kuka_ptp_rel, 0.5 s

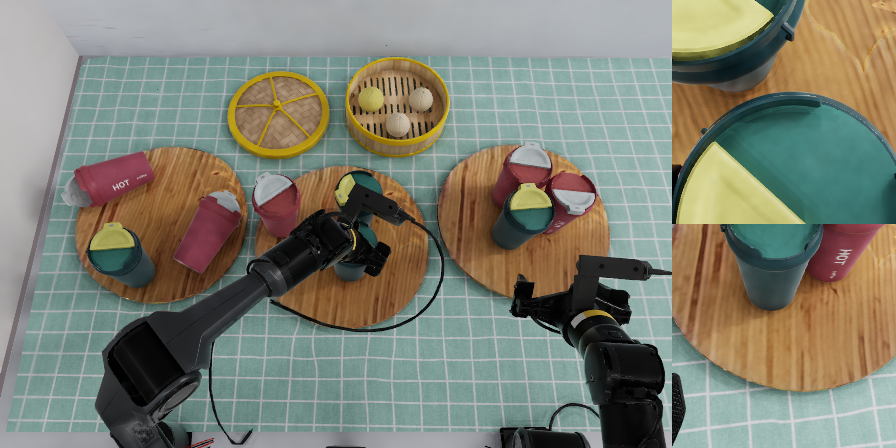R joints -5 46 -41 -1 49 1, 229 -316 222, 67 -10 -74, -9 -99 5, 99. L joints -49 108 -89 8 54 -23, 327 -13 131, 34 -20 -92, -47 -88 2, 88. Camera 6 1 969, 39 2 -92, 2 -100 -1

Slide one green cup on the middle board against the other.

R: GRIP(99.6)
L: PTP_REL {A1 -1.57, A2 3.62, A3 -5.54, A4 3.20, A5 3.65, A6 -9.27}
L: GRIP(73.8)
